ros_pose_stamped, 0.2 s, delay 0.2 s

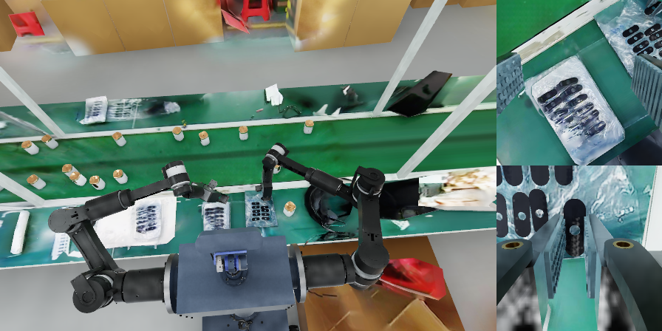R 441 -154 61, 0 0 -100, 100 -2 0, 13. L 384 67 277, 37 -24 -90, -56 -83 -1, 71. Camera -137 -40 1398, 50 -3 -87, -8 -100 -1
right_pose: {position: {x: 0.4408, y: -0.1540, z: 0.0614}, orientation: {x: -0.715, y: -0.699, z: -0.001, w: 0.001}}
right_gripper: {position: 0.0131}
left_pose: {position: {x: 0.3840, y: 0.0671, z: 0.2770}, orientation: {x: 0.932, y: -0.283, z: 0.217, w: 0.062}}
left_gripper: {position: 0.0708}

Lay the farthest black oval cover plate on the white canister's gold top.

right_pose: {position: {x: 0.4094, y: -0.2088, z: 0.1270}, orientation: {x: -0.716, y: -0.698, z: -0.001, w: -0.001}}
right_gripper: {position: 0.0107}
left_pose: {position: {x: 0.3842, y: 0.0622, z: 0.2768}, orientation: {x: 0.931, y: -0.284, z: 0.218, w: 0.065}}
left_gripper: {position: 0.0717}
